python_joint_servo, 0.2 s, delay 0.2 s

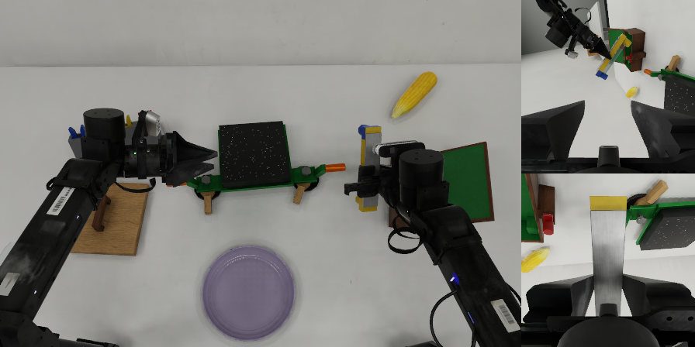R joints 13 69 61 -30 -2 7, 359 -220 190, 75 22 -63, -17 97 15, 32. L joints -8 88 74 -24 70 -44, 337 88 263, 13 -97 -21, 13 23 -96, 57. Camera -18 -20 885, 47 2 -88, 1 -100 -2
right.servo_j([0.230, 1.207, 1.068, -0.520, -0.036, 0.128])
right.gripper.move(0.032)
left.servo_j([-0.138, 1.539, 1.290, -0.414, 1.226, -0.767])
left.gripper.move(0.057)

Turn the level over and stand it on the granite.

right.servo_j([0.460, 1.069, 0.844, -0.216, 0.218, -0.065])
right.gripper.move(0.000)
left.gripper.move(0.059)
